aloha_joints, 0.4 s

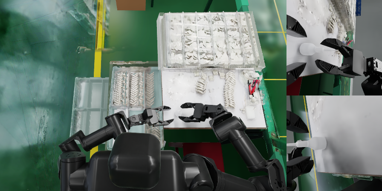R joints 40 -67 -32 -133 145 -28 -54, 313 -248 471, 18 70 -69, -97 26 1, 55. L joints -20 27 -59 -118 24 24 -14, 306 -194 448, 21 -95 -22, -98 -21 1, 58. Camera 60 -18 1526, 32 -1 -95, 0 -100 1
[-0.341, 0.470, -1.033, -2.057, 0.416, 0.419, -0.237, 0.62, 0.705, -1.172, -0.566, -2.330, 2.528, -0.491, -0.949, 0.58]

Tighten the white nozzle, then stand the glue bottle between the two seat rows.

[-0.386, 0.458, -1.042, -2.107, 0.433, 0.580, -0.207, 0.63, 0.582, -1.591, -0.557, -2.453, 2.232, -0.879, -0.674, 0.48]
